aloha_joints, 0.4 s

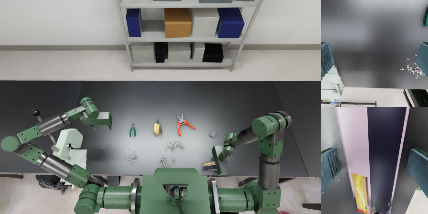R joints 50 97 -65 -131 132 14 153, 220 -272 14, 0 1 -100, -99 -13 0, 71. L joints -56 39 40 -118 -122 83 -55, 391 420 182, 0 1 -100, 4 -100 -1, 86. Camera -89 38 1206, 52 3 -85, 2 -100 -2
[-0.984, 0.678, 0.691, -2.060, -2.132, 1.456, -0.957, 1.00, 0.868, 1.690, -1.139, -2.279, 2.309, 0.252, 2.668, 0.83]

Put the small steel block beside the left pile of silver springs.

[-0.984, 0.678, 0.691, -2.060, -2.132, 1.456, -0.957, 1.00, 0.916, 1.626, -1.098, -2.281, 2.347, 0.337, 2.622, 0.83]
